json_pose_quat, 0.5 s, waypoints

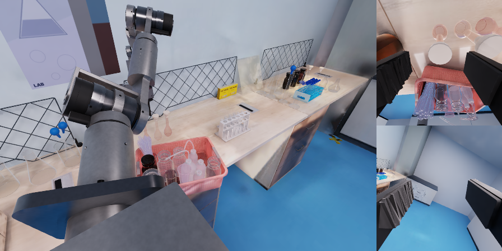R 219 -512 741, 99 6 12, 0 -89 46, 72. L 303 813 190, -4 -21 -98, 99 -14 -1, 67. Base. Head 55 35. Camera 56 46 665, 47 67 -57, 82 -57 0
{"right": {"position": [0.219, -0.512, 0.741], "rotation": [0.158, 0.638, 0.178, 0.733], "gripper": 0.072}, "left": {"position": [0.303, 0.813, 0.190], "rotation": [0.067, 0.750, 0.653, -0.083], "gripper": 0.067}, "base": [0.000, 0.000, 0.000], "head": [0.960, 0.610]}

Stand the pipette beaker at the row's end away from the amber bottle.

{"right": {"rotation": [0.158, 0.638, 0.178, 0.732]}, "left": {"position": [0.304, 0.814, 0.216], "rotation": [0.066, 0.750, 0.653, -0.082], "gripper": 0.069}, "head": [0.958, 0.610]}
